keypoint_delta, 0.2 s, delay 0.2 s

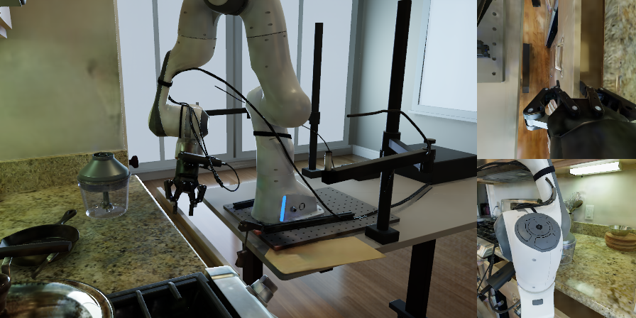R -175 468 1156, -7 89 -44, -86 -28 -43, 50. Camera 416, 0 25 97, 100 0 0

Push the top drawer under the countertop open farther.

R534495530523498512527517515
